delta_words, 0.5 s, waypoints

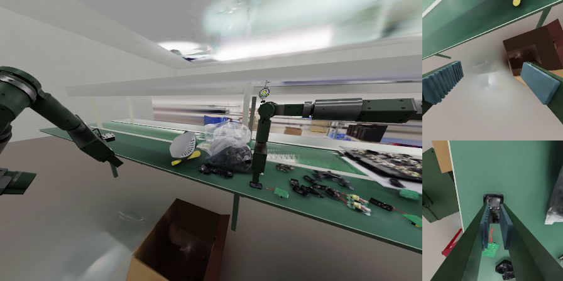R 193 310 428, 0 100 1, 39 -1 92, 13. L -375 203 408, -2 82 57, 79 36 -50, 86. Base. Camera 351, 0 31 95, 100 -1 0

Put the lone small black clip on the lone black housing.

R left 4 down 7 near 1 tipaway 0 close 6 L right 0 tipaway 0
